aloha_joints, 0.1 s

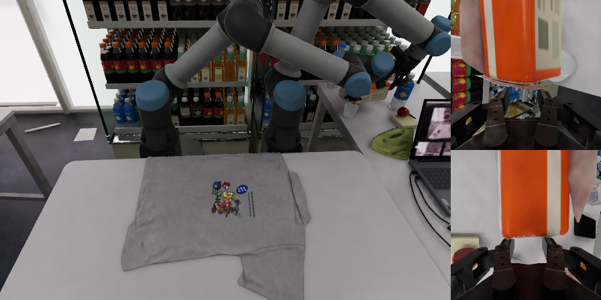R joints -267 -75 103 -106 -75 167, 220 -740 145, 25 22 -94, 93 21 29, 40. L joints -279 -43 64 -104 -48 -19, 175 -544 130, 67 -2 -74, -73 -14 -66, 40. Camera -923 15 738, 76 -3 -65, -2 -100 1
[-4.866, -0.753, 1.112, -1.818, -0.837, -0.340, 0.47, -4.666, -1.315, 1.804, -1.843, -1.309, 2.916, 0.47]

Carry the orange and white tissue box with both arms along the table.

[-4.847, -0.765, 1.133, -1.868, -0.832, -0.298, 0.47, -4.646, -1.309, 1.806, -1.845, -1.296, 2.949, 0.47]
